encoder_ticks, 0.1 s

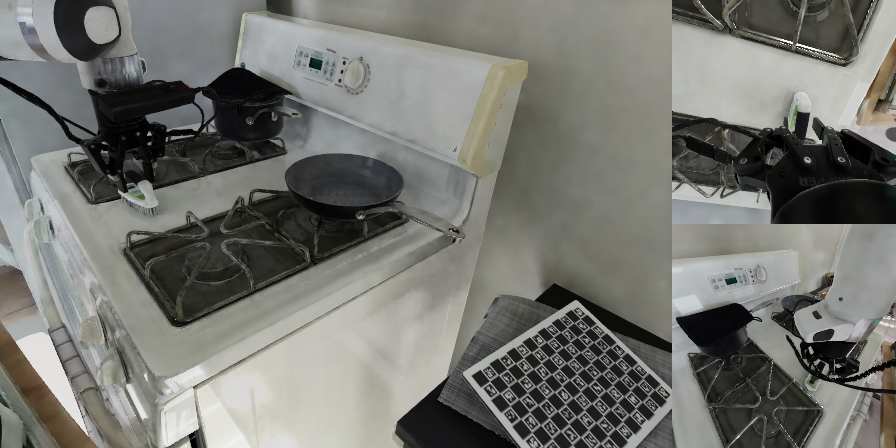R joints 32 -2 1 -147 0 145 -59, 371 248 52, 0 0 -100, -100 -3 0, 48. Camera 62 -462 403, 66 53 -53, 64 -77 4
2416,2021,2061,373,2043,3702,1380,48

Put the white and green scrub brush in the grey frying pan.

2416,2021,2061,373,2043,3702,1380,44
